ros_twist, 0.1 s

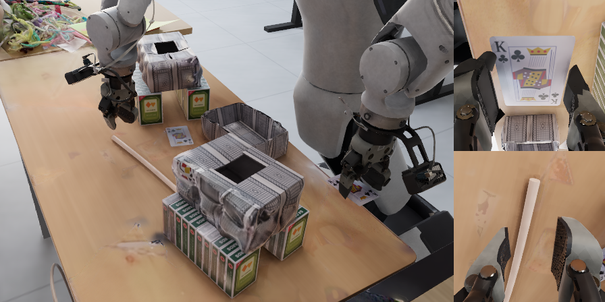R 463 -191 64, 4 -14 -99, -91 -41 2, 36. L 191 298 119, 1 -5 -100, 100 1 1, 52. Camera 745 679 630, -46 -67 -58, -84 53 5

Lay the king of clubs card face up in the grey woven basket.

right_twist: {linear: {x: -0.010, y: 0.013, z: 0.043}, angular: {x: 0.07, y: 0.05, z: 0.97}}
right_gripper: {position: 0.065}
left_twist: {linear: {x: 0.020, y: -0.256, z: 0.002}, angular: {x: -0.05, y: 0.02, z: -0.24}}
left_gripper: {position: 0.047}
